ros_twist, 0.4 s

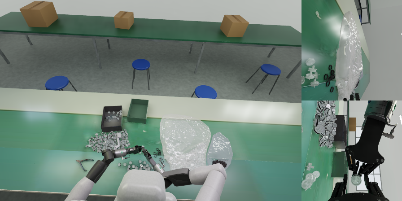R 422 33 134, 78 62 0, 1 0 100, 37. L 440 42 136, 38 -87 -31, 10 -29 95, 4. Camera -80 1 1202, 69 0 -72, 4 -100 3

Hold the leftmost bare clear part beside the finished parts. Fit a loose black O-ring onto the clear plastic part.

right_twist: {linear: {x: -0.082, y: -0.034, z: 0.015}, angular: {x: 0.00, y: 0.00, z: 0.00}}
right_gripper: {position: 0.038}
left_twist: {linear: {x: -0.001, y: 0.031, z: -0.035}, angular: {x: 0.47, y: -0.29, z: -0.22}}
left_gripper: {position: 0.000}
